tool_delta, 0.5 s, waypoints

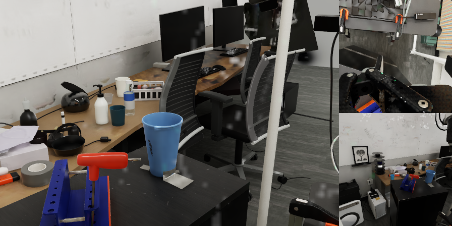R 108 27 422, 22 95 -24, -36 -15 -92, 88. Camera 674, 0 34 94, 100 0 0

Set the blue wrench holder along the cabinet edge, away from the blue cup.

R431515492487501514500
